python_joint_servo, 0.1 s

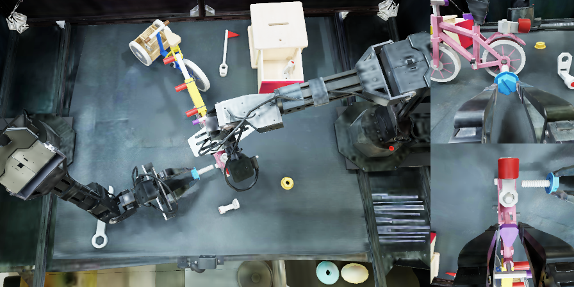R joints 7 14 0 -4 73 -104, -37 -37 124, 6 4 -100, -40 92 1, 23. L joints -39 37 39 -64 -81 18, -100 37 44, 40 -92 -6, -92 -39 -7, 24. Camera -290 -27 914, 30 0 -95, -3 -100 -1
right.servo_j([0.117, 0.251, 0.006, -0.067, 1.266, -1.822])
right.gripper.move(0.023)
left.servo_j([-0.683, 0.640, 0.681, -1.126, -1.413, 0.309])
left.gripper.move(0.024)

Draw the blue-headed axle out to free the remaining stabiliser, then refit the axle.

right.gripper.move(0.000)
left.servo_j([-0.662, 0.646, 0.665, -1.116, -1.406, 0.314])
left.gripper.move(0.000)
